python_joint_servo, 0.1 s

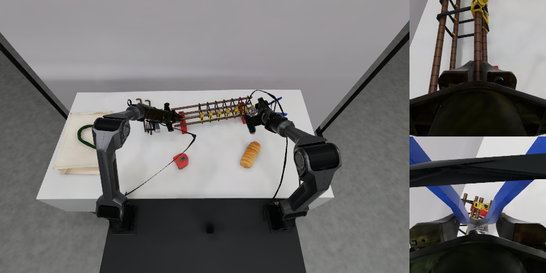R joints 5 99 -54 -63 12 -45, 441 -273 215, 75 -7 -66, -63 -39 -67, 51. L joints -8 130 -81 -68 40 -49, 468 116 110, 32 -66 -68, -95 -19 -26, 12. Camera -161 3 1003, 51 -1 -86, -1 -100 1
right.servo_j([0.095, 1.731, -0.936, -1.096, 0.205, -0.788])
right.gripper.move(0.051)
left.servo_j([-0.131, 2.276, -1.412, -1.185, 0.690, -0.860])
left.gripper.move(0.012)

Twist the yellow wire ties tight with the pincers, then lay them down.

right.servo_j([0.093, 1.737, -0.947, -1.098, 0.193, -0.788])
right.gripper.move(0.047)
left.gripper.move(0.000)
